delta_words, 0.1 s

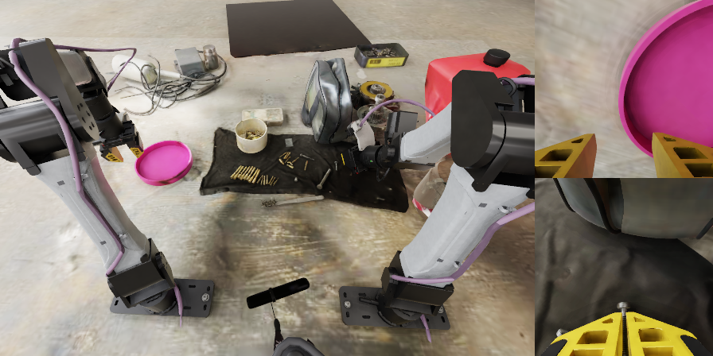R 229 540 499, -39 66 64, 86 3 50, 2. L -382 485 456, 0 100 -1, 93 0 37, 36. Camera 553, -1 79 61, 100 1 0

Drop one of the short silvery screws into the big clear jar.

R right 18 up 68 near 8 tipnear 3 cw 6 tipright 1 close 2 L right 0 tipaway 0 close 1
